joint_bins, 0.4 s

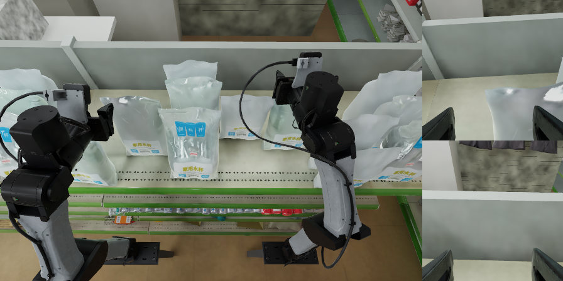R joints 19 100 139 -54 17 2, 435 -214 524, 97 2 -23, 3 -100 3, 62. L joints -6 85 139 -74 -5 -1, 320 286 529, 94 -3 -35, -4 -100 -2, 61. Camera -7 7 988, 45 -1 -89, 0 -100 1

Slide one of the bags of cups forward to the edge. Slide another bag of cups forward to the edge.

150 142 127 155 151 126 160 103 138 130 137 104 122 157
